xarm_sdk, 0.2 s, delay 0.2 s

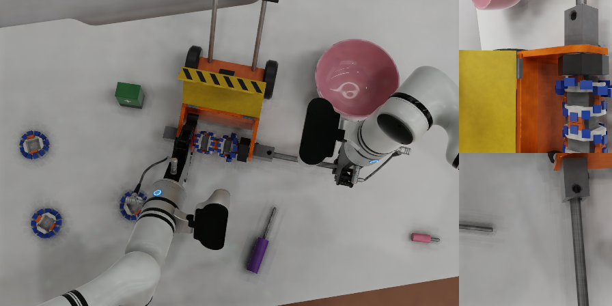R 339 -214 46, 3 6 -100, 94 -34 1, 10. L 428 40 43, 76 -29 -59, -55 20 -81, 46. Camera 152 9 975, 25 -4 -97, -15 -99 0
right.set_servo_cartesian([339.3, -214.4, 45.7, 179.6, -3.7, 70.0])
right.set_gripper_position(142)
left.set_servo_cartesian([427.8, 39.7, 42.7, -125.9, -0.2, -110.5])
left.set_gripper_position(658)

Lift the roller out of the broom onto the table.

right.set_servo_cartesian([328.0, -243.2, 46.9, 179.8, -4.1, 69.8])
right.set_gripper_position(0)
left.set_servo_cartesian([428.3, 39.8, 43.6, -125.8, -0.2, -110.5])
left.set_gripper_position(5)
